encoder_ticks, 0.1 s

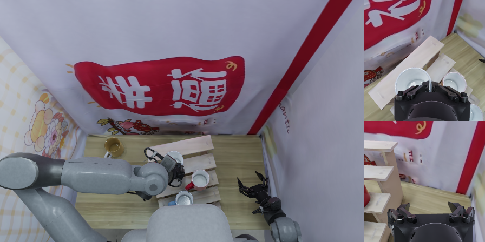R joints 45 -62 -107 138 40 -20 -17, 302 -329 215, 79 22 -57, 27 -96 1, 89. L joints -62 -58 77 -133 -160 23 -57, 326 -34 368, 39 -33 -86, -65 -76 0, 7. Camera 62 -28 1397, 41 -2 -91, -5 -100 -1
2554,1347,832,3620,2500,1822,1851,89,1338,1386,2927,530,233,2306,1399,7

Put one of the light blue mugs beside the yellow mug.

2554,1347,832,3620,2500,1822,1851,89,1328,1471,2942,522,261,2374,1422,0
